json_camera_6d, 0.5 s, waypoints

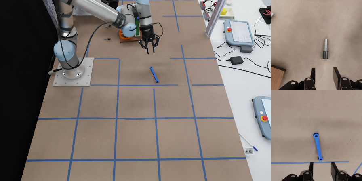R 98 -256 1174, 19 85 49, 98 -20 -4, 35. L -191 -584 1456, -17 56 81, -47 -77 44, 34. Camera 1018, 0 -51 -86
{"right": {"position": [0.098, -0.256, 1.174], "rotation": [-0.063, -0.487, 0.871, 0.980, -0.195, -0.038], "gripper": 0.035}, "left": {"position": [-0.191, -0.584, 1.456], "rotation": [-0.867, 0.306, -0.393, -0.469, -0.767, 0.437], "gripper": 0.034}}

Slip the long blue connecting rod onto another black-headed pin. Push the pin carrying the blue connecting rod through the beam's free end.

{"right": {"position": [0.115, -0.176, 1.228], "rotation": [-0.255, -0.371, 0.893, 0.951, -0.264, 0.162], "gripper": 0.034}, "left": {"position": [-0.208, -0.581, 1.464], "rotation": [-0.904, 0.276, -0.325, -0.408, -0.782, 0.472], "gripper": 0.034}}
